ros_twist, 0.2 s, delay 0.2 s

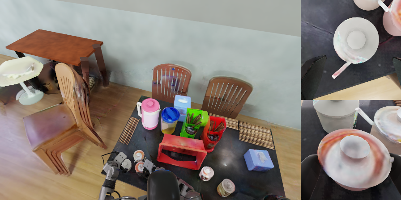R 273 95 41, 37 81 -45, 91 -42 0, 75. L 269 217 96, 36 -31 -88, -65 -76 0, 82. Camera -111 69 1151, 67 -4 -74, -4 -100 2

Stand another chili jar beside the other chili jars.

right_twist: {linear: {x: -0.020, y: -0.136, z: 0.139}, angular: {x: 0.13, y: -0.07, z: -0.37}}
right_gripper: {position: 0.076}
left_twist: {linear: {x: 0.040, y: -0.029, z: -0.093}, angular: {x: 0.00, y: 0.00, z: 0.00}}
left_gripper: {position: 0.076}
